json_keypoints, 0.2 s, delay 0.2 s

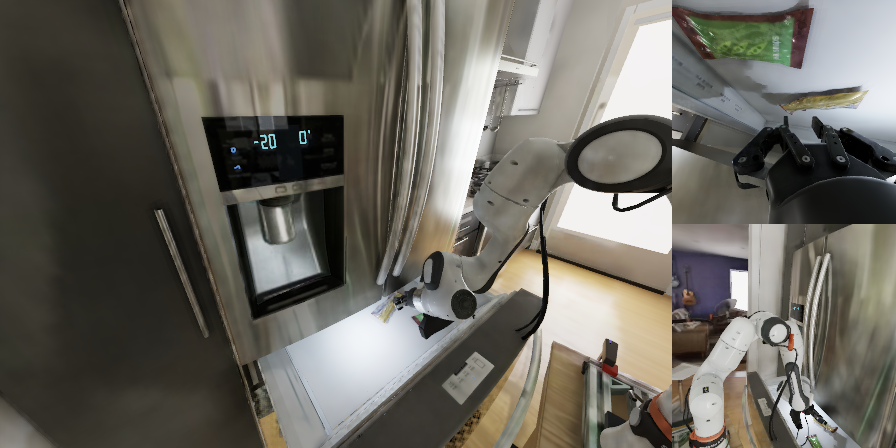R 595 -82 -108, 68 -39 -62, 34 92 -21, 42. Camera 265 549 514, 67 -61 -41, -68 -73 -3
{"arm": {"points": [513.7, -35.2, -33.3, 585.0, -110.6, -101.2, 606.0, -53.5, -114.1]}}

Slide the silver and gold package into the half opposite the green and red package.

{"arm": {"points": [533.2, -21.0, -47.7, 613.6, -96.9, -103.8, 635.9, -39.7, -114.7]}}
